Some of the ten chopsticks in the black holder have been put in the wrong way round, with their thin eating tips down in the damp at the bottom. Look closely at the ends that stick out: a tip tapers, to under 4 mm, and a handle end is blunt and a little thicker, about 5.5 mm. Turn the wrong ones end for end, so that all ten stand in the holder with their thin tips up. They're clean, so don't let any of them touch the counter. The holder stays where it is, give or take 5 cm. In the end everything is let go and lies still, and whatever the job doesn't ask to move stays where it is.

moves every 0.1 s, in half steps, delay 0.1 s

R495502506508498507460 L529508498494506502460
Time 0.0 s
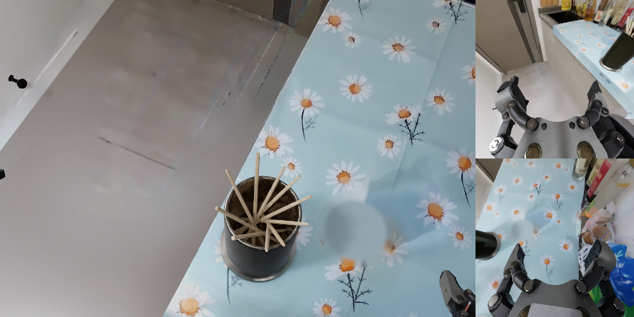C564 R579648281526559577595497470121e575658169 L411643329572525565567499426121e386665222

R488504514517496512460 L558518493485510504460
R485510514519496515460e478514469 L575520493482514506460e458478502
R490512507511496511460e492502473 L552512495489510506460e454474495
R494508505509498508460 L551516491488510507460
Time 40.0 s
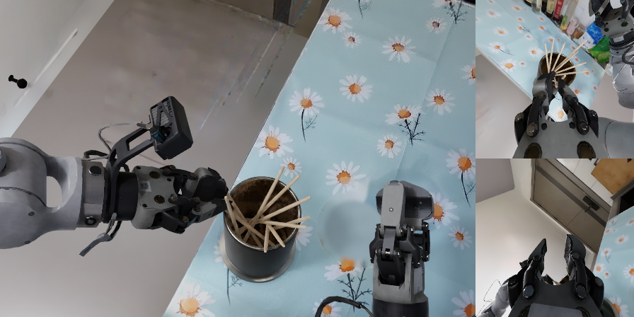C564 R542613300501462593555577531035e528677174 L495641304590542512527467410004e363616270

L488450504506500511497
L488428507507500510497
L480418510505502504497
L474418512
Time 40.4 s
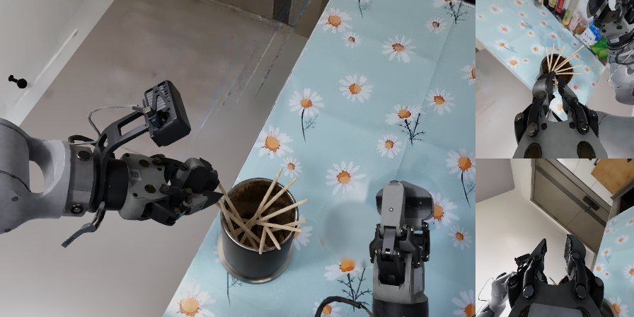C564 R542613300501462593555577531035e528677174 L492633304586550512530470409004e363613271

L472430516
L472434526495496494497
L468436537486494491497
L469442542483494491497
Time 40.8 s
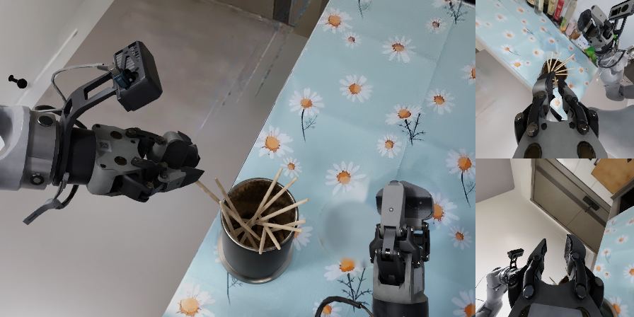C564 R542613300501462593555577531035e528677174 L486621307587548510530465411004e361608269

L471450545477492487497
L472456549471490485497
L472464552466490486497e508516507
L476470548466490486497e510522510
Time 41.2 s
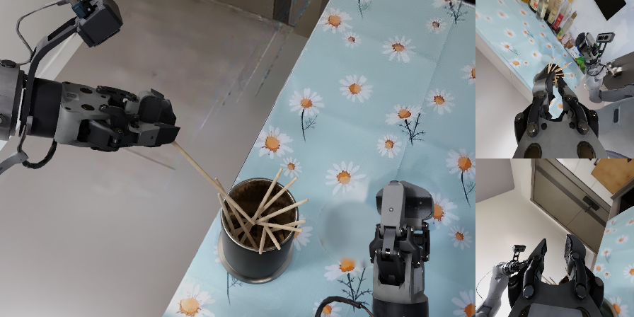C564 R542613300501462593555577531035e528677174 L480612315590543506531446421004e360607269

L483476543465490484497
L486478541465490484497
L491484537465490484497
L494488532465490484497
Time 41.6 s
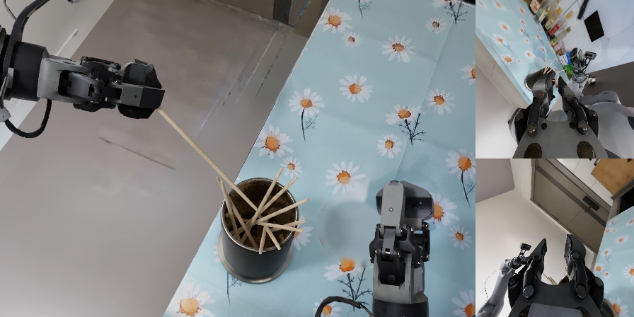C564 R542613300501462593555577531035e528677174 L477608323594534502529425440004e362610270

L501496527465492484497
L504500525466492486497
L509506521466490486497
L512510516465490484497
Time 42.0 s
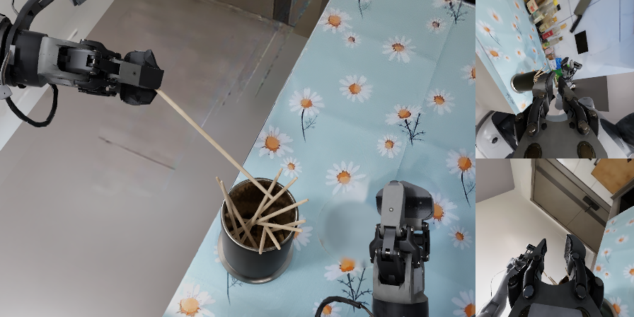C564 R542613300501462593555577531035e528677174 L477608327597524500523410463004e364614272

L519518511463490485497
L522522509463490485497
R492496503 L525526503465492484497
R484490505 L529532498466492486497
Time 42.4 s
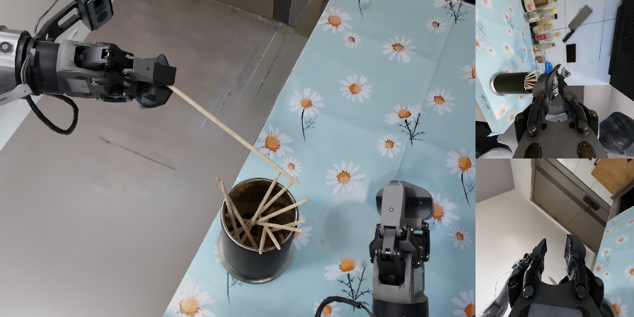C564 R542613300501462593555577531035e528677174 L481612329599514502514401490004e365618272

R478486504 L534534494465492487497
R480486503 L534536492463492485497e515548493
R482488503 L534538489463492485497e518552491
R484488505 L534536489463492485497
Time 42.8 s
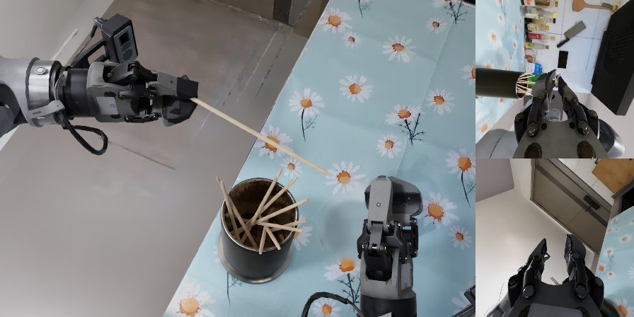C564 R538612301501463593555578531035e526677175 L487619329600505506504401516004e367625271

R490490503 L521518491480496490497
R492492503 L518516491483496491497
R494494502 L521516494479494489497
R494494502 L521518491477496490497
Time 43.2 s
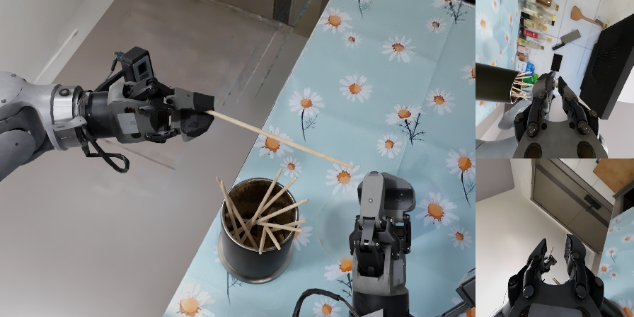C564 R536610302501462593555578531035e526677176 L492624327599499510496406534004e369632269

R494494502 L517514492480496490497
R496494501 L514510495481496492497
R496494501 L511508494485496494497
R496494501 L509506496488496494497
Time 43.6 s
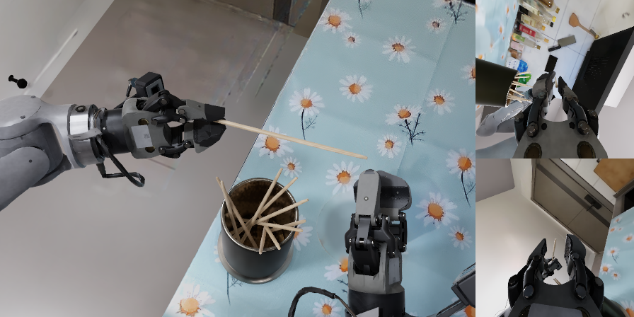C564 R535610302501462593555578531035e525677176 L495628326599495513489413547004e371636267

R496494501 L508504497491496494497
R498496501 L508502497484496492497
L508502497476494488497
L508502497477494490497
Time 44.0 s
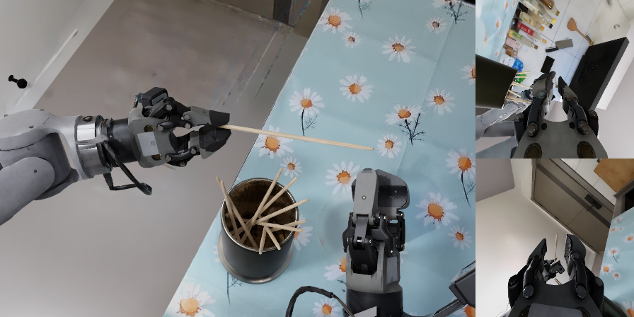C564 R535610302501462593555578531035e525677177 L496630325598492517484419557004e372639266

L503500498491496494497
L500494500
L500492503
L500492503
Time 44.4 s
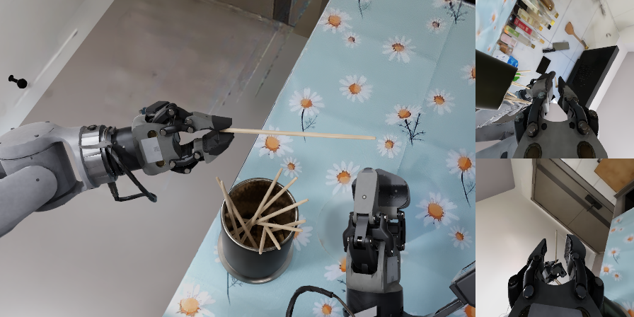C564 R535609302501462593555577531035e525677177 L497631324598491519480424562004e372641264

L500492503
L501494502
L501496502
hold
hold
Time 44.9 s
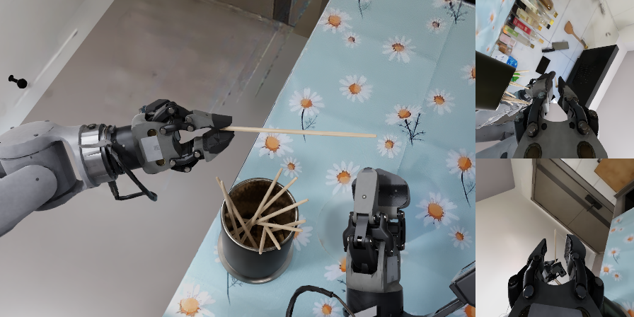C564 R535609302501462593555577531035e525677178 L497630324598490520480424562004e372641264

hold
R497494515
R492490529
R489488531
R493492518
R495494514502500499487
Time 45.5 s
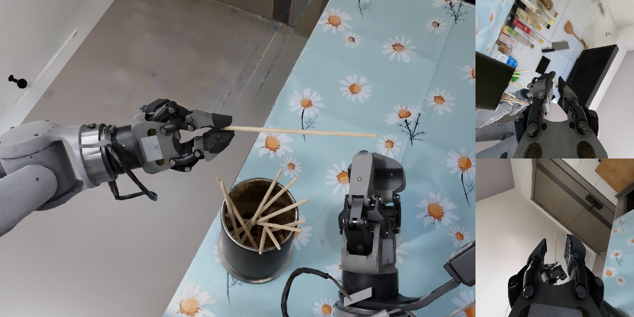C564 R534608307501462592555577531035e525676182 L497630324598490520480424562004e372641264

R497494515500500497487
R495494516499500498491
R497494515
R495496514
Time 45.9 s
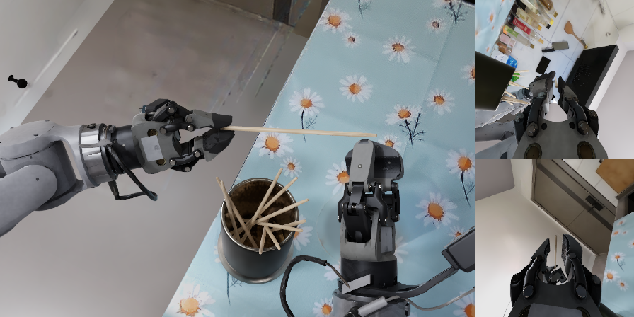C564 R533606310501462592556577531023e525676185 L497630324598490520480424562004e372641264

R497496512
R497496512
R497498510
R496500505500500500478
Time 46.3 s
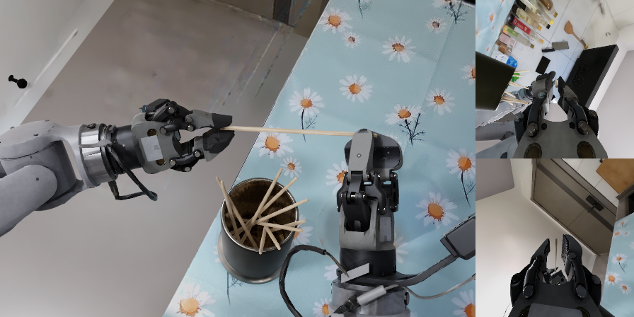C564 R533606312501462592556577531023e525675188 L497630324598490520480424562004e372641264

R497500502500500500478
R497500500500500500488
hold
hold
